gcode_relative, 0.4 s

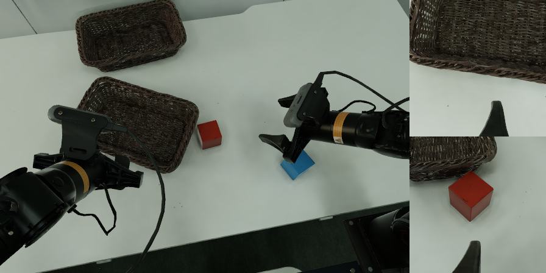R 257 -147 154, 56 54 -62, 74 -66 10, 86. L 218 190 206, 52 -14 -84, -37 -93 -7, 59. Camera 7 56 689, 41 -9 -91, -20 -98 0

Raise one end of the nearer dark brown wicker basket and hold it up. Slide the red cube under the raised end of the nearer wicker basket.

T1 G91 G1 X14.8 Y19.3 Z-25.0 A2.9 B1.3 C11.0 S86.2
T2 G91 G1 X14.7 Y-39.2 Z-24.1 A2.8 B2.5 C-2.4 S58.1
